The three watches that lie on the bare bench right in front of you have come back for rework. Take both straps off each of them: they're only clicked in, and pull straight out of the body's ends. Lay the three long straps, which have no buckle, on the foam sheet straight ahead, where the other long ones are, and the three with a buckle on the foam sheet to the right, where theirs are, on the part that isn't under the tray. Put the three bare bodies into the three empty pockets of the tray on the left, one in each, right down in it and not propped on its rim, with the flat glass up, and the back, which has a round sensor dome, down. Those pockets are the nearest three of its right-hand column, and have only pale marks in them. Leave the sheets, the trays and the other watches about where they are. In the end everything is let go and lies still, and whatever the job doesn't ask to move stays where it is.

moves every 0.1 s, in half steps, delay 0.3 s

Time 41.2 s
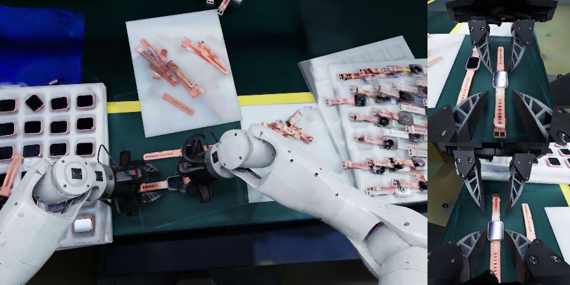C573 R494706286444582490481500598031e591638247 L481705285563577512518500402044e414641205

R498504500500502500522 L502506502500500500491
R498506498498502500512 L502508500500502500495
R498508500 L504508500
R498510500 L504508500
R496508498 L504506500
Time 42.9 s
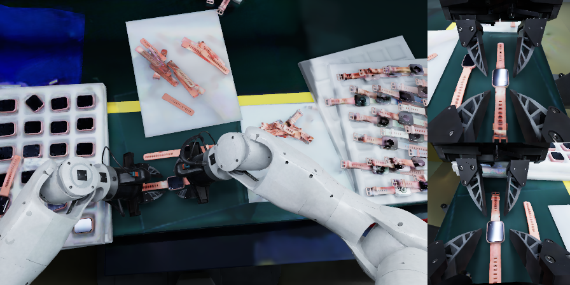C573 R493710286444582490483500598052e590640246 L482710285563577511518500402035e415642205

R498508498 L504508500
R498510498 L504508500
R498510498 L504506500
R498506498 L502504502
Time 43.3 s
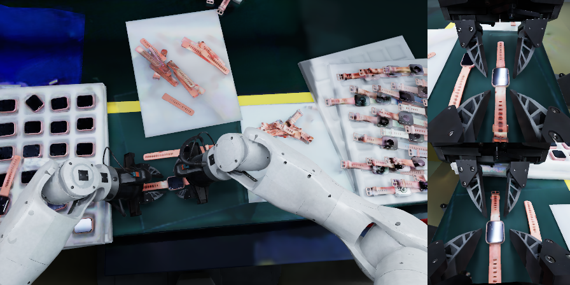C573 R492711286444582490483500598052e589640246 L482711285563577511518500402035e416642206

hold
hold
hold
hold
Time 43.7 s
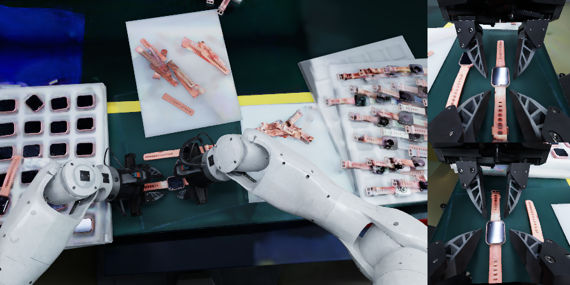C573 R492712286444582490483500598052e589640246 L483712285563577511518500402035e416643206

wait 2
R500500500500502500460 L500500500500502500464
R500500500500502500460 L500500500500502500464
R500500500500500502461 L500500500500500500479
R500498500500500502464 L500500500500500500483
R500498500500500500464 L500500498500500500483
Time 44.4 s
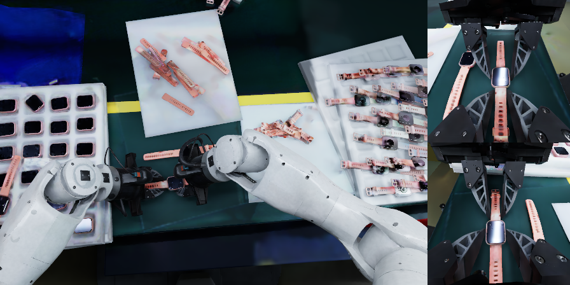C573 R492713286444582491484500599038e589640246 L483712285563577511517500401019e416643206

R500498500500500500464 L500500498500500500483
L496500498
L492500497
L490500497
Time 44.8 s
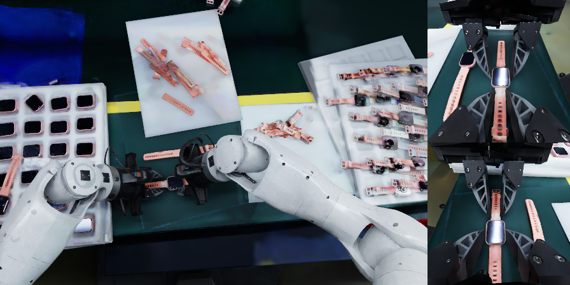C573 R492713286444582491484500599036e589640246 L483712285563577511517500401017e416643206

L490502499
L488502499
L486502499
L484504499
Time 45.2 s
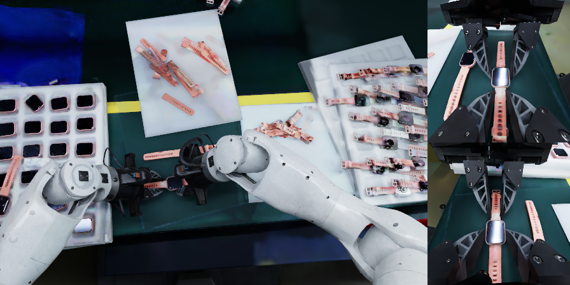C573 R492712286443582490483500599036e589640246 L482712285564576511517500401017e416642206

R504502502 L484504499
R504504502 L482504499
R504502502 L484504497
R500502500 L490502497
